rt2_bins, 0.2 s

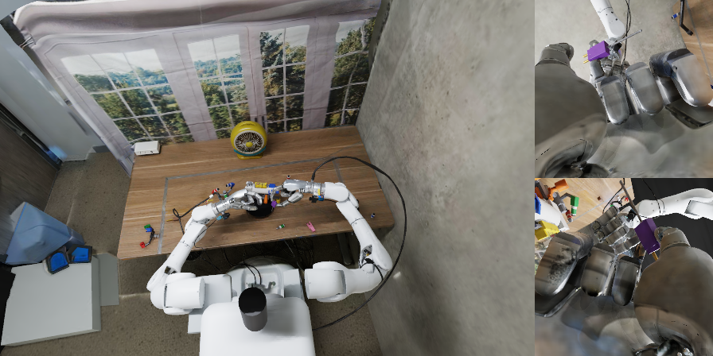R 397 -98 312, -45 74 -51, -78 -60 -18, 20, tips -35 -151 236, -34 -179 237, -11 -149 138, 8 -150 135, 27 -154 126. L 395 -24 300, -64 -75 16, 74 -66 -16, 26, tips -53 149 232, -51 183 232, -27 152 133, -6 155 129, 17 164 122. Camera -182 -35 1406, 55 -3 -84, -7 -100 -1

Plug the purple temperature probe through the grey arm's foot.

0 123 136 131 136 128 132 255 128 128 128 128 128 128 128 128 128 128 128 128 128 128 128 128 128 128 128 128 128 179 128 128 128 128 128 128 128 128 128 128 128 128 128 128 128
